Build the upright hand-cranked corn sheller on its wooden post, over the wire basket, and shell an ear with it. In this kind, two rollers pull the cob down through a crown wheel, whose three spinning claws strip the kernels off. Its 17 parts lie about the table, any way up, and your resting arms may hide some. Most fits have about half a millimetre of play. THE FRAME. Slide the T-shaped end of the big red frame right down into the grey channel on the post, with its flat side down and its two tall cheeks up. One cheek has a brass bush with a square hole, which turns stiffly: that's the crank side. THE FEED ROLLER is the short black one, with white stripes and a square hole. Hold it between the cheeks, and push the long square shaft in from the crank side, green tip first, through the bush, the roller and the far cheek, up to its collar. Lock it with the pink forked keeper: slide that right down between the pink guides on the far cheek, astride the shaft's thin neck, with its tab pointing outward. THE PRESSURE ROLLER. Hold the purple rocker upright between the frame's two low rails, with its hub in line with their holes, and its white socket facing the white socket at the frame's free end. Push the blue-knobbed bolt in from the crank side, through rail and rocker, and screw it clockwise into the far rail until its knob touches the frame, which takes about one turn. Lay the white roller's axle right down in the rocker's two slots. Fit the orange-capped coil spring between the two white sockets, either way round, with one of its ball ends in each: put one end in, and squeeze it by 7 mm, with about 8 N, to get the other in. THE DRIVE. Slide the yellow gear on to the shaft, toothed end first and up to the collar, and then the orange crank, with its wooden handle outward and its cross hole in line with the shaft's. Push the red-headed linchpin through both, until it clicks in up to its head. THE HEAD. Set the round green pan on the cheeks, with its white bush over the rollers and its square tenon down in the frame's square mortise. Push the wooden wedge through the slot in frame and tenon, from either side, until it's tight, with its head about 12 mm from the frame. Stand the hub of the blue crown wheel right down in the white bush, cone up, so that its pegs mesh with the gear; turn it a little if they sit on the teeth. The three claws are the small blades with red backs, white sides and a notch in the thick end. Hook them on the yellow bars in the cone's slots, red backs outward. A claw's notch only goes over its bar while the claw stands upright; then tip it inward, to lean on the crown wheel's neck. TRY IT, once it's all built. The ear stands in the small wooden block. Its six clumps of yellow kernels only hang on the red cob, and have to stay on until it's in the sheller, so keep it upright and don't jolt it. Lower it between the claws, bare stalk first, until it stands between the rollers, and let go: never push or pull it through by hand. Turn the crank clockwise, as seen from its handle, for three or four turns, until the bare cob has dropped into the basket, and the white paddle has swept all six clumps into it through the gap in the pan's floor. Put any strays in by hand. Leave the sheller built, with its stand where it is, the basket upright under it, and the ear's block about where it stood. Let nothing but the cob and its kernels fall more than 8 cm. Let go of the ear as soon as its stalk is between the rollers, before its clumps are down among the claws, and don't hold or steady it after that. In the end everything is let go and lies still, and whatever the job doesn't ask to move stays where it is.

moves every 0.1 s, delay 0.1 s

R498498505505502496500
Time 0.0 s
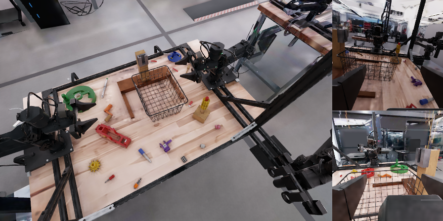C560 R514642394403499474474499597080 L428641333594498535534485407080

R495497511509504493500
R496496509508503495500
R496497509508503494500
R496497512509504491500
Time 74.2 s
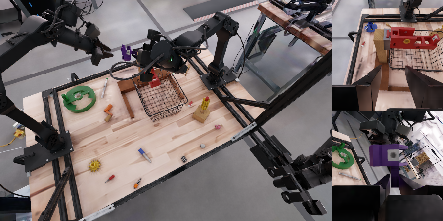C560 R469601377416518551522424562011 L440617392566568532544500410033

hold
hold
L493492492
L477475473
L465464457
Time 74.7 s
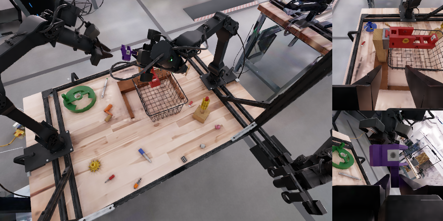C560 R469601377416518551522424562011 L438615390566568532544499410033

L469470461
L486486481
L497498496
hold
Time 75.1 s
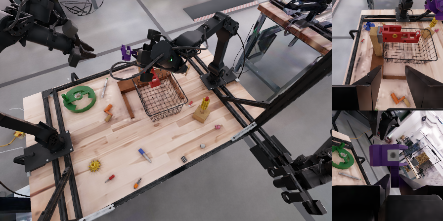C560 R469601377416518551522424562011 L429605378566568532544500410033

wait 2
L501500499500499500500
L504500497501498500500
L509501494503497500500
L513500491506495499500
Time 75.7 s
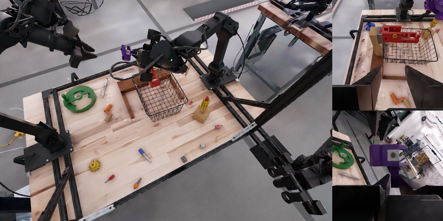C560 R469601377416518551522424562011 L430605377566568534545501411033

L516500487507494498500
L517498484508492496500
L517495481508491493500
L517492477508490489500
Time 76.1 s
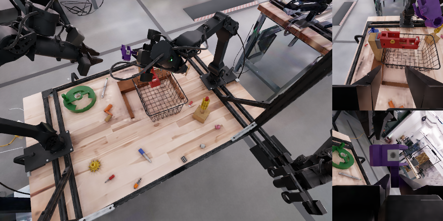C560 R469601376416518551522424562011 L437605372564561546553508415033

L516491475507490485500
L512490473506490482500
L507489472504491479500
L504489471501492477500
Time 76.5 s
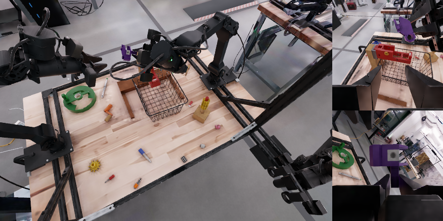C560 R469601376416518551522424562011 L443601361568542560565503424033

L499490474499492477500
L497492475498493478500
L494495478497495480500
L494496483496496483500
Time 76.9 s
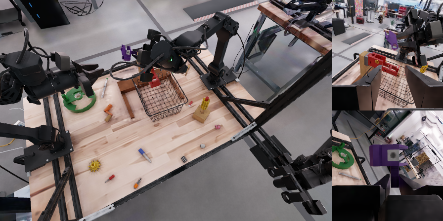C560 R469601376416518551522424562011 L443598351571521567570482431033

L493497488496497487500
L496499493498498492500
L498500497499500497500
hold
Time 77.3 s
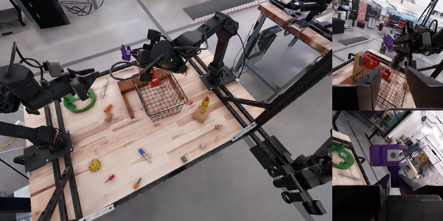C560 R469601376416518551522424562011 L442597346571512569569468434033

hold
hold
hold
hold
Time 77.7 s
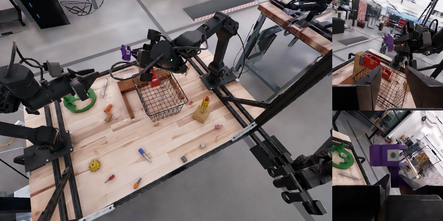C560 R469601376416518551522424562011 L442597346572512569568468434033

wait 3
L506500504
L520499513
L534501526
L540505535
L535507538501500499500
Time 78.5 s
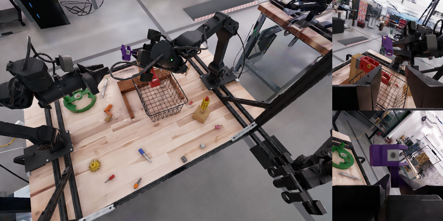C560 R469601376416518551522424562011 L448597352571512569569468435033

L523507528
L510504513
L502500502
hold
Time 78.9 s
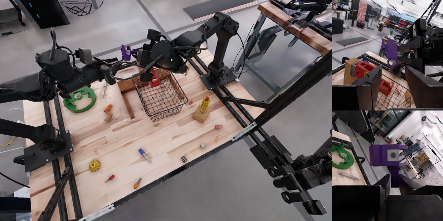C560 R469601376416518551522424562011 L458599363571511569568467435033

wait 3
L507501506
L519503518
L523505521
L513503512
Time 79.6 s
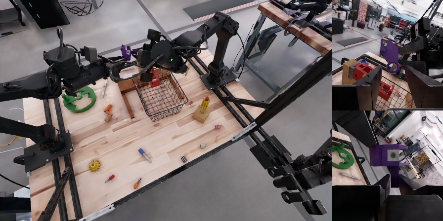C560 R469601376416518551522424562011 L463600367571512569569467435033

L504502502
hold
hold
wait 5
L500500501500499499467
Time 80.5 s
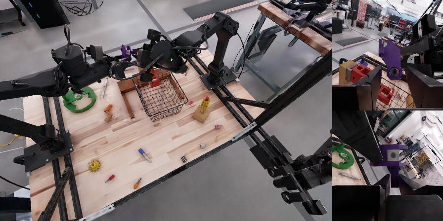C560 R469601377416518551522424562011 L465601369572512569568467435033

L500499501500499499467
L500500500500500500479
L500500500500500500482
L501501500500500500482
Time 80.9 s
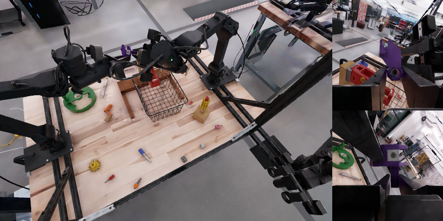C560 R469601376416518551522424562011 L465601369571511569569467435019

L500501500500500500482
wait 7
R500500500500500500515
R500500500501500500515
R500500500500500500513
hold
hold
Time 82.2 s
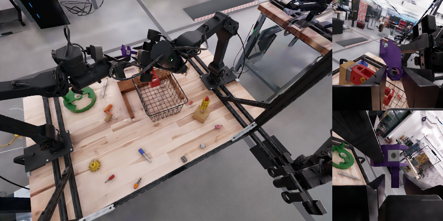C560 R469601376416518551522424561025 L465601369571511569569467435019

hold
hold
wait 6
R505499497
R510497495
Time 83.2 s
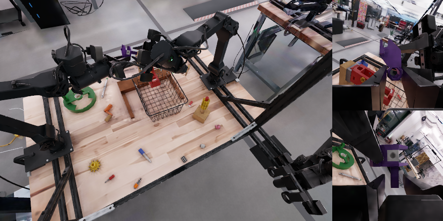C560 R469601376416518551522424562025 L465601369571511569569467435019

R513497491
R513497492
R507499494
R507499494
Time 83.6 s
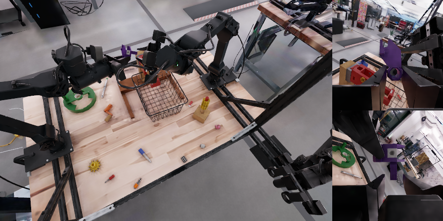C560 R473600374416518551522424561025 L465601369571511569569467435019

R510500493499498498500
R513500491498498498500
R510500494498498498500
R507504494496495495500
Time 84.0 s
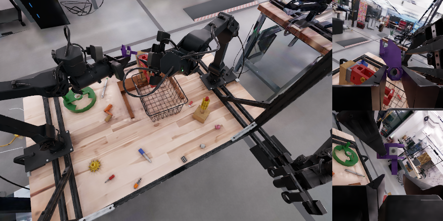C560 R478600371416520550519425563025 L465601369571511569569467435019

R507510492494491490500
R506507493494492491500
R505508492493492491500
R506510492493490490500
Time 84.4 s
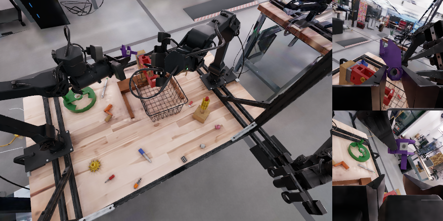C560 R480603368415532541506427568025 L465601369571511569569467435019

R505508494494492492500
R505508493494492492500
R507508492494491491500
R507508492494491492500
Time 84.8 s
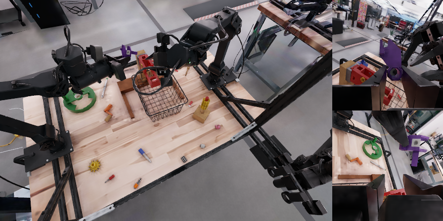C560 R482606366416546527488435575025 L465601369571511569569467435019

R507508492495492493500
R508508492495492493500
R509510490494490492500
R506506494496494495500
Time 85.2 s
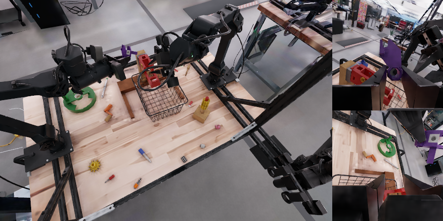C560 R486610363419557514473443577025 L465601369571511569569467435019

R506507494497494496500
R507508494495494495500
R509510492495492494500
R509508492495493495500
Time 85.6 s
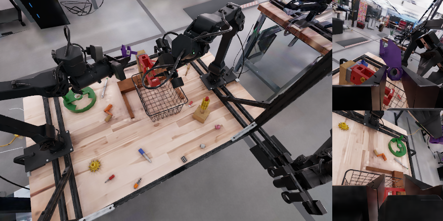C560 R489613360423564503462450578025 L465601369571511569569467435019

R508509493496494496500
R508510493496494496500
R508512493496493496500
R509512493496493495500
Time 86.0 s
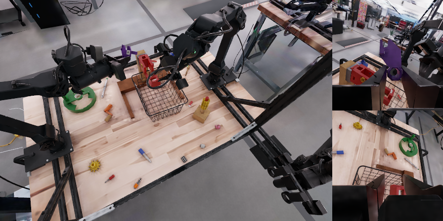C560 R492617358428569493452457577025 L465601369571511569569467435019

R508512493496494495500
R505507495498496497500
R505507496498496498500
R508509495497495498500
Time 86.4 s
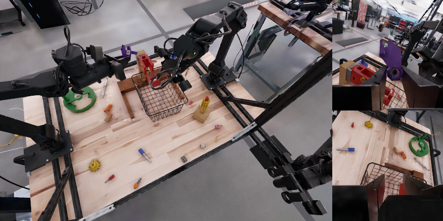C560 R494621356432572486445463575025 L465601369571511569569467435019

R509512494496495497500
R509511494496494496500
R509511494496494496500
R507508496497495497500
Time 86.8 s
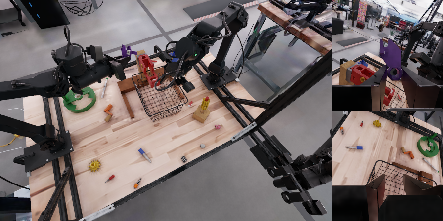C560 R498625354437574477438470573025 L465601369571511569569467435019

R508508496497496498500
R509508496497495498500
R510510495497494497500
R508508495497494497500
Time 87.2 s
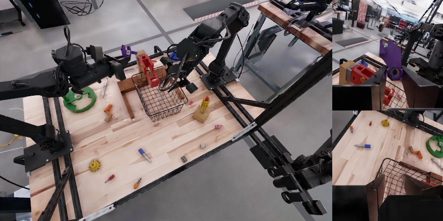C560 R501628353441575471434474570025 L465601369571511569569467435019

R508507496497495497500
R508507496497496498500
R506506497497497498500
R506504497497497498500
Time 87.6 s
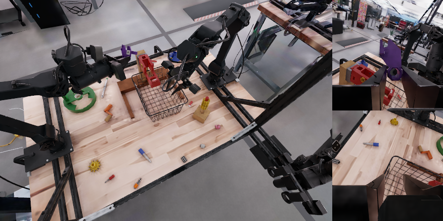C560 R504632351446576464428480567025 L465601369571511569569467435019

R505503498498497499500
R506504497499497499500
R506504497498497499500
R505503498498497499500
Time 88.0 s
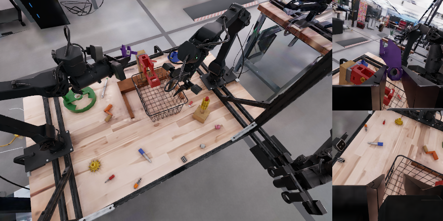C560 R506633350449577461425483564025 L465601369571511569569467435019

R504504499499498499500
R504502499499498499500
R504502499498498499500
R504502498498498499500
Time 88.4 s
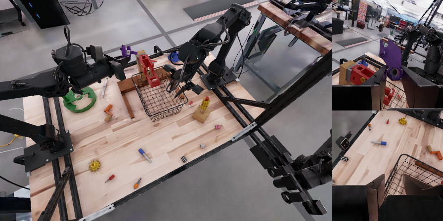C560 R508635350451577458423486563025 L465601369571511569569467435019

R504503498499498499500
R504503498499498499500
R504503498498498499500
R504502498498498499500
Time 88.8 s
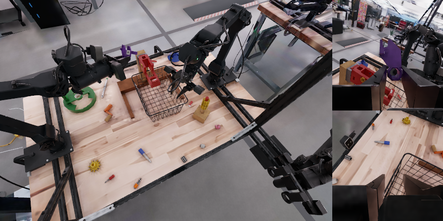C560 R509636349454577455421489561025 L465601369571511569569467435019

R504503499499498499500
R504502498499497499500
R502502499
hold
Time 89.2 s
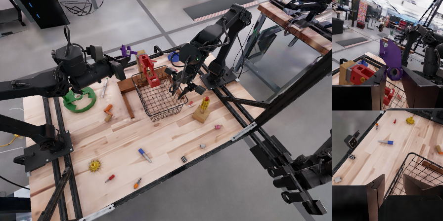C560 R511637349457576452419491558025 L465601369571511569569467435019

hold
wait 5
L503501497501502500490
L509504491503507500490
L516507483506513498490
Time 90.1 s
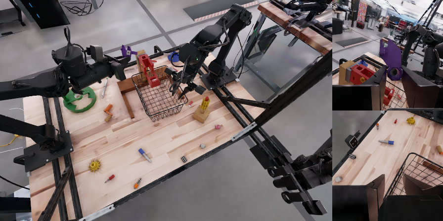C560 R511637349457576452419491558025 L465601368572510568567468433019

L521511474509518498490
L521512467512521498490
L518511464513521497490
L512510465513520496490
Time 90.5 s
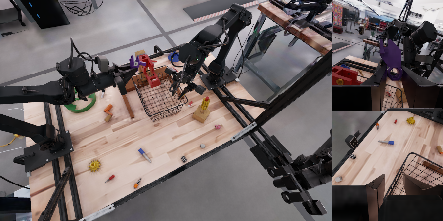C560 R511637349457576452419491558025 L473606358587501549547476415019

L507508471511516497490
L503505481507510498490
L501502492503504499490
hold
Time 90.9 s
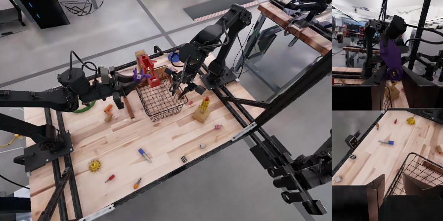C560 R511637349457576452419491558025 L476609348595492531529486406019

hold
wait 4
R498496500498503501500
R492483502495510505500
R486467504490518510500
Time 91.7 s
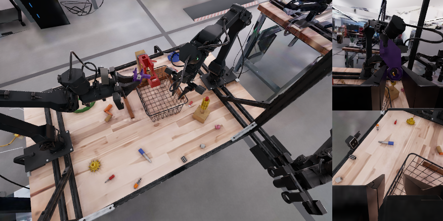C560 R510636349455575452421491560025 L476609348595492530529486405019

R482452510485525514500
R483442514479528515500
R487438519475529514500
R492441521474526512500
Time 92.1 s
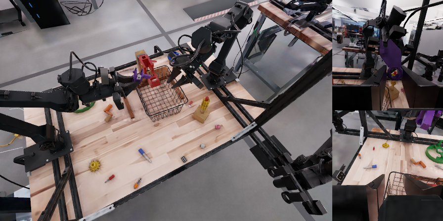C560 R504617352427554458447494585025 L476609348595492530529486405019

R496452519477521510500
R499470514485513506500
R500488506494505503500
R500497501
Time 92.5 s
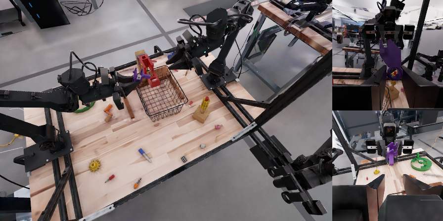C560 R502601358412534467469512594025 L476609348595492530529486405019

hold
hold
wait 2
R488503495
R464511486
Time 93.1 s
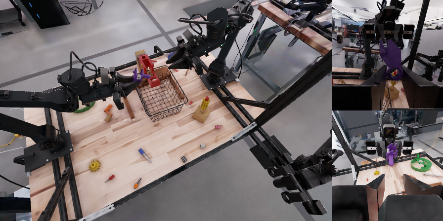C560 R501601358411533467470513595025 L476609348595492530529486405019

R457514485
R476509492
R495502498
hold
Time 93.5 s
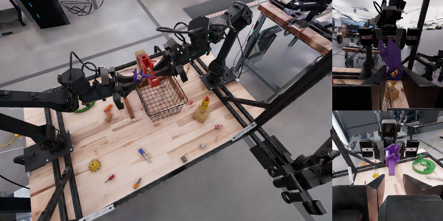C560 R489605354412534467470513594025 L476609348595492530529486405019

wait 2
R492502496
R476506490
R472508489500501501500
R484504493
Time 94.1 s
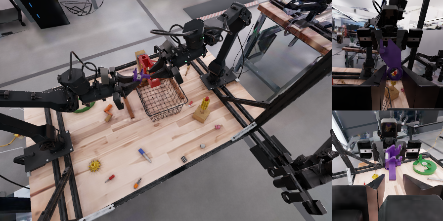C560 R486606352412534468470513595025 L476609348595492530529486405019

R496501498
hold
hold
hold
R499499500500500500475
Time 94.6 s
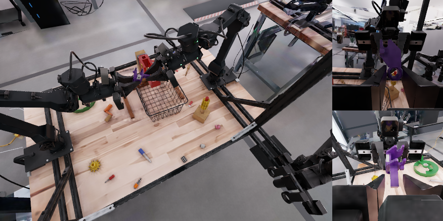C560 R482607350411533468470513595025 L476609348595492530529486405019

R500500499500500500475
R500500500500500500486
R500501500500500500490
R500500500500500500490
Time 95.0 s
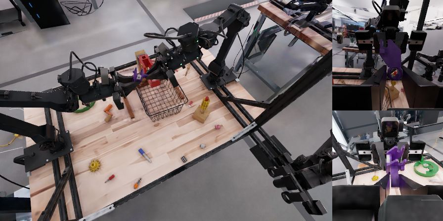C560 R482607350411533468470513595011 L476609348595492530529486405019

R500501499500500500490
R500499500
hold
hold
hold
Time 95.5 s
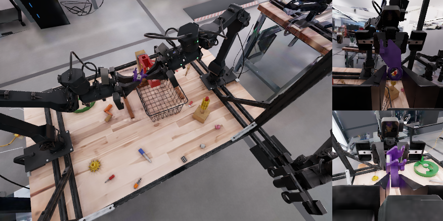C560 R482607350411533468470513595011 L476609348595492530529486405019

hold
hold
L501501500500500500514
L500499500500500500514
L500500500500500500512
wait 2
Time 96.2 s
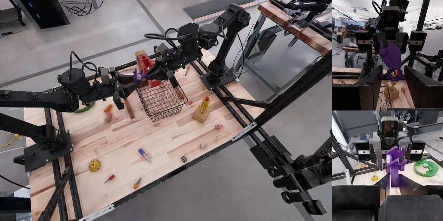C560 R482608350411533468471513595011 L476609348595492530529486405031

hold
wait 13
L491500498
L474503492
L469503490
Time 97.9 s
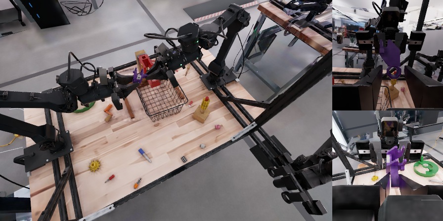C560 R482607350411533468471513595011 L473609347595492530529486405031

L482503494
L495500499
hold
hold
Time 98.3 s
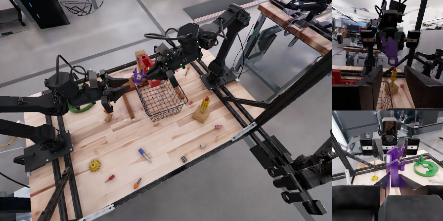C560 R482607350411533468471513595011 L467609345595492530529486405031

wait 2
R502501505502499499490
R504502511503499498490
R505502515504499498490
R503501509
R504501508502499499490
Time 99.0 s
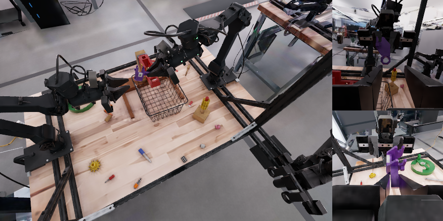C560 R483608354412536468470510595011 L467609345595492530529486405031

R505503511503500498490
R507502514503500498490
R507503514503499498490
R506503514503499498490
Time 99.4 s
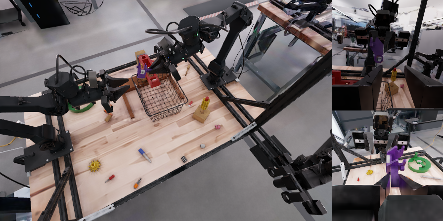C560 R484608358413538469470508595011 L467609345595492530529486405031

R506502513503499498490
R507502513503499497490
R507503513503499497490
R508503512503499498490
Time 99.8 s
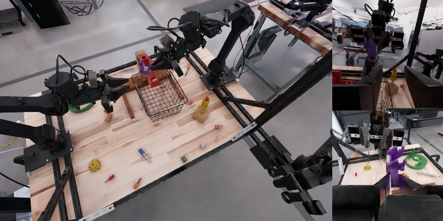C560 R487609364415543470469505595011 L467609345595492530529486405031

R508504513503499498490
R508503513503499498490
R508503513503499498490
R508503512502499498490
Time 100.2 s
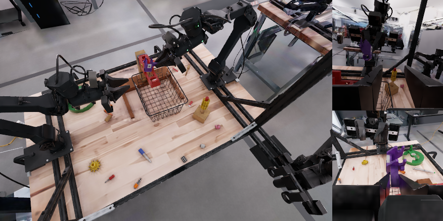C560 R490610369417546470468502595011 L467609345595492530529486405031

R506503509
R504504509502500498490
R504507510503499497490
R504509513504499496490
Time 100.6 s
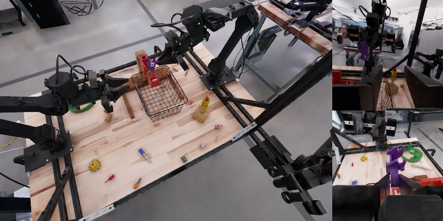C560 R492612373418550471467500594011 L467609345595492530529486405031

R505508512503498496490
R505508512503498496490
R505510512504498496490
R504508511503499497490
